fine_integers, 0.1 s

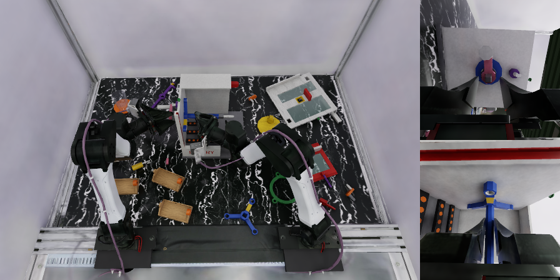R 419 71 130, 50 87 -1, 1 0 100, 18. L 417 177 131, 61 -79 -1, 3 0 100, 51. Camera -183 11 959, 52 1 -86, 0 -100 -1
41912,7091,13024,5319,19390,19234,1842,41732,17683,13115,15134,5374,4917,5074

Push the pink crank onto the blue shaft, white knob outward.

41424,7986,13024,5187,19370,19199,0,42165,17800,13196,15066,5524,5188,5044
